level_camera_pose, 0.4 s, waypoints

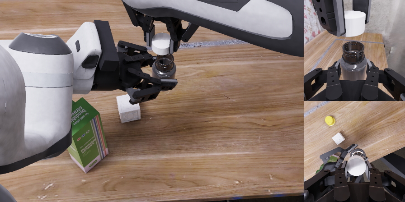R 18 499 445, 0 100 1, 92 0 -40, 34. L 25 594 444, 89 38 24, 26 0 -97, 43. Camera 872, 0 84 54, 100 0 0
R504625361500600501592500460034 L506648361589538524526500403043

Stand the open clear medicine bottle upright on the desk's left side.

R525638368500600500592500462000 L477648371589538523525500403003
